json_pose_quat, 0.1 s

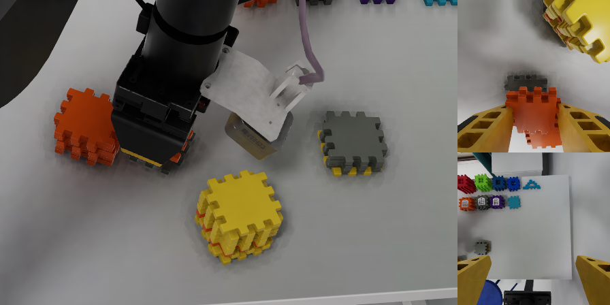R 276 -352 301, 46 1 -89, 0 -100 -2, 94. L 238 64 40, -3 3 -100, -88 47 4, 44. Camera -247 215 721, 54 -24 -81, -15 -97 19
{"right": {"position": [0.276, -0.352, 0.301], "rotation": [0.008, -0.972, 0.002, -0.236], "gripper": 0.094}, "left": {"position": [0.238, 0.064, 0.040], "rotation": [0.002, 0.512, -0.859, -0.021], "gripper": 0.044}}

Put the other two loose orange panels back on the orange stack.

{"right": {"position": [0.276, -0.352, 0.302], "rotation": [0.008, -0.972, 0.001, -0.236]}, "left": {"position": [0.246, 0.063, 0.090], "rotation": [-0.009, 0.520, -0.854, 0.012], "gripper": 0.038}}
